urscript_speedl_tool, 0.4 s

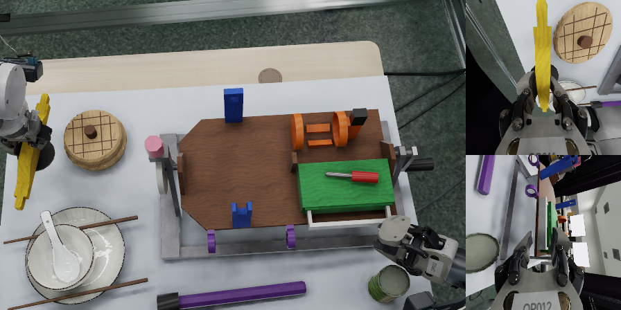R 239 863 206, -86 23 44, -3 -91 42, 35. L -356 888 382, -6 99 10, 100 7 -7, 24. Camera 1014, 0 93 37, 100 0 0

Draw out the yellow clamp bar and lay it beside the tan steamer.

speedl(in_tool([0.000, 0.000, 0.000, 0.00, 0.00, 0.00]), a=5) # right
rq_move(182) # right
speedl(in_tool([0.013, -0.069, 0.180, -0.09, 0.15, -0.31]), a=5) # left
rq_move(255) # left
